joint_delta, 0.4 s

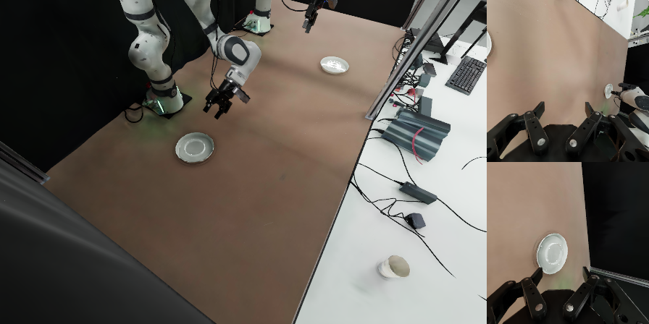R joints 22 2 -1 -147 -45 105 65, 335 -583 156, -19 -80 -57, -15 -55 82, 87. L joints 7 5 -42 -121 -41 139 -7, 477 107 286, 0 -58 -82, 1 -82 58, 88. Camera 837 -1133 863, -28 48 -83, 85 52 1

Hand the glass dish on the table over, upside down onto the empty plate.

R511514498514512486497501
